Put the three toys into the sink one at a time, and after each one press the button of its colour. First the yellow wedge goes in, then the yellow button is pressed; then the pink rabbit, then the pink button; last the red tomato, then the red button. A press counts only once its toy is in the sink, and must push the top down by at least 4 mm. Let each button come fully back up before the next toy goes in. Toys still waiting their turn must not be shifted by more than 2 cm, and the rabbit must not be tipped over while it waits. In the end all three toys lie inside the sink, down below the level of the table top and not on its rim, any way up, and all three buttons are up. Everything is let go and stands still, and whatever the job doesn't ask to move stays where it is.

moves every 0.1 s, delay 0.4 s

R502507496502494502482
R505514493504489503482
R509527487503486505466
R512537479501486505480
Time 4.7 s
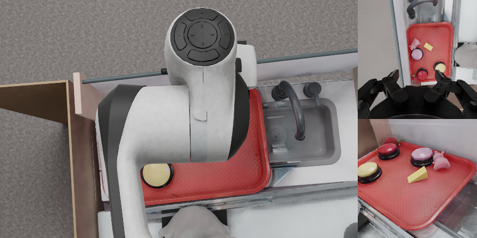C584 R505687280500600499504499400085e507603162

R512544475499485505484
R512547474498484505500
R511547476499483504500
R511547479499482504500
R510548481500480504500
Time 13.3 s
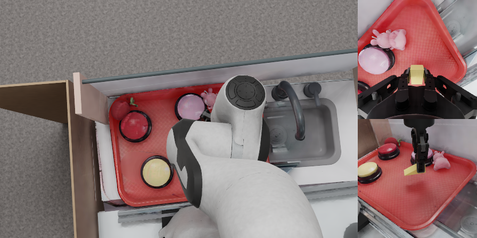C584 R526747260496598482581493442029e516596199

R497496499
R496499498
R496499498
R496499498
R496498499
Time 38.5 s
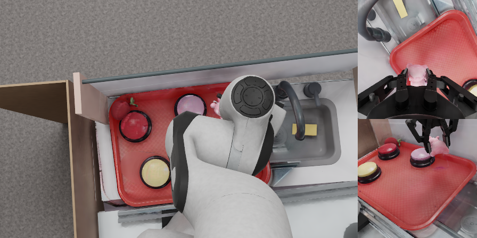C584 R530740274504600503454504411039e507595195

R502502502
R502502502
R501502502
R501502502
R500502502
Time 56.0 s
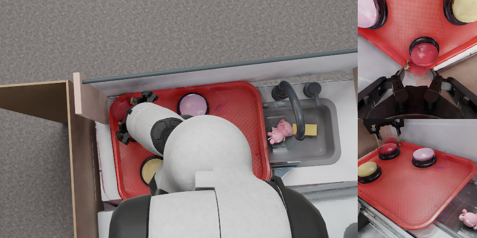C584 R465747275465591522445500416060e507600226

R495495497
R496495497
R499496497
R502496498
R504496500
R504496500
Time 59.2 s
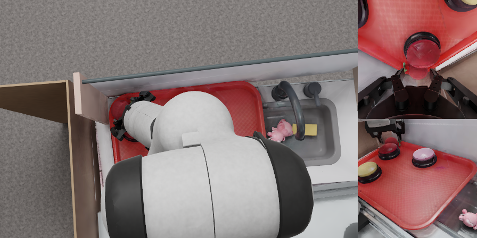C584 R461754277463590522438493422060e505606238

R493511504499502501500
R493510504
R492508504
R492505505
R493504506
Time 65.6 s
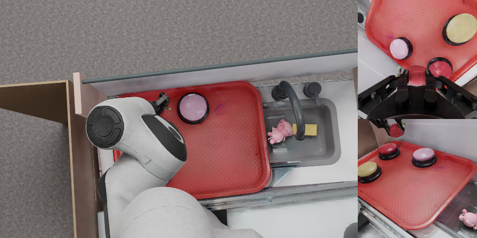C584 R484738274518597515428524435032e506595192

R546490487491501502490
R547490487491501503490
R547489487491501503490
R547489487491501504490
R548489487491501504490
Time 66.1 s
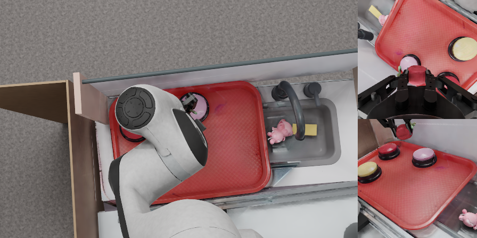C584 R501735270520598502425517436032e512597184

R549489488492501504490
R550489489492501504490
R551490490492500504490
R553491490492500504490
R555492491493500504490
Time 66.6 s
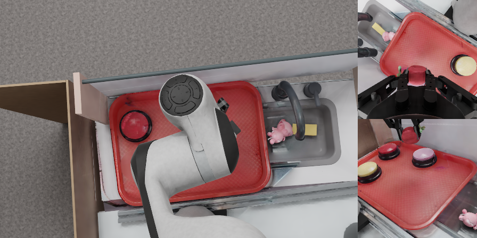C584 R517731264517598490422507437032e514598176

R557493490493500504490
R558494490494500504490
R559496489494499504490
R560498490496499505490
R561500490496499505490
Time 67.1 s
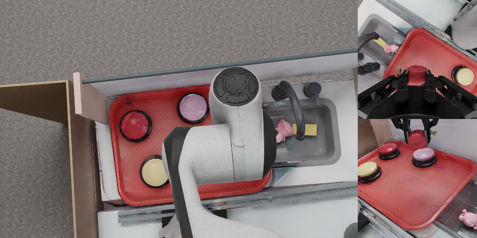C584 R531728259509598481420496440032e515599173

R562503491497499506490
R563505491498499506490
R564507491500498507490
R564508492501498507490
R564510493503498507490
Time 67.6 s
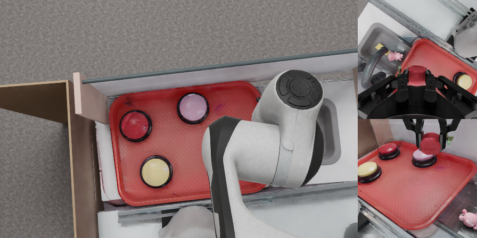C584 R545726256500598480420488441032e516600172

R565512494504498507490
R566516493505499506490
R568520492505500504490
R567526492504502502490
R566530491503503500490
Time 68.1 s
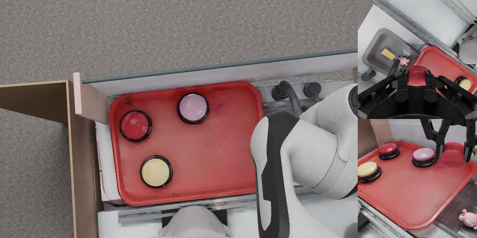C584 R561727253488598485423482440032e519599177

R564536491501505497490
R564540490499507494490
R558544492496510491490
R553547492494511489490
R542549492493512489490
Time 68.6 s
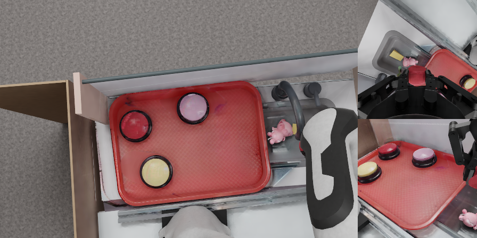C584 R576732254476597500422480441032e523598190

R533551493494512490490
R524552491495511492490
R519551490496510493490
R515548488496508494490
R514544487496505495490
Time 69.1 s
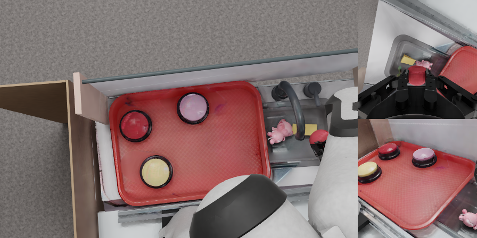C584 R585748257479597511411486457032e524601222

R516534487496502495490
R515530486496501495490
R515526486496500496490
R515523486496499496490
R514522486495499496490e508519524
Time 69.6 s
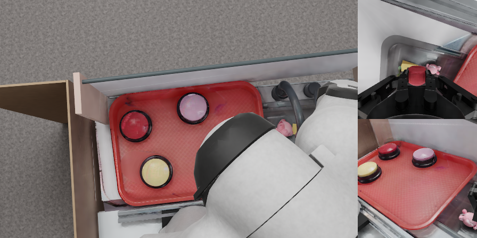C584 R583762258482598513406487469032e526608236

R514520485495499496490
R514519485495499496490
R514518485495498496490
R514517485495498496490
R513516485495499497490
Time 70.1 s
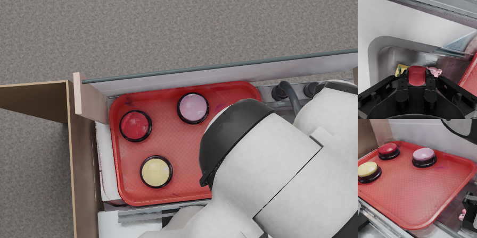C584 R580767258482597514405487472032e528611241

R512516484494499497490
R514514484495499497490
R515513485495498497528
R516512486495498496528
R516511486495498496528
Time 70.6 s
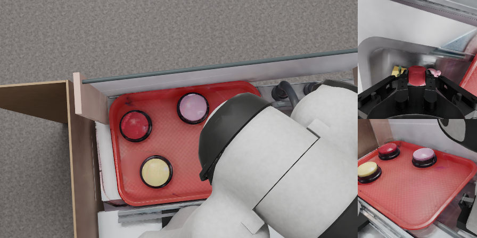C584 R578770257482597513405485474032e528612243

R516511486496498496520
R517511486496498496509
R515510488496498497500
R512508491497499498500
R508505495
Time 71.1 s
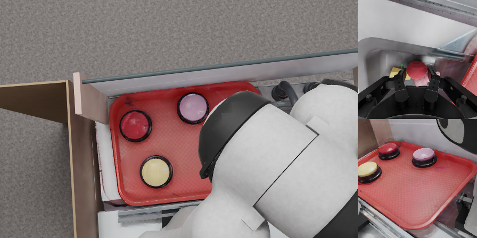C584 R578771257482598512405485474060e529614244

R504502498
hold
R499497502
R499497502
R498497501
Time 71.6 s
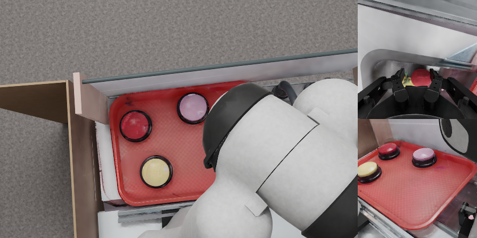C584 R582774253484598508405487473060e530616247

R498497501
R498497501
R498497501
R498497501
R498497501
R498497501
R498497500
R498498499
R498499498
R498500498
R498500498
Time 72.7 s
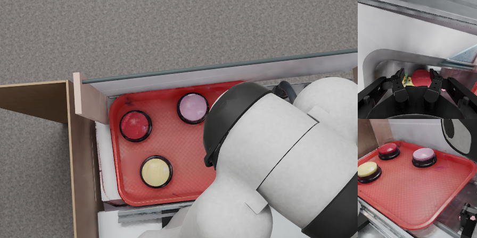C584 R582774254485598508404487473060e530616247

hold
hold
hold
hold
R496488498499501501500
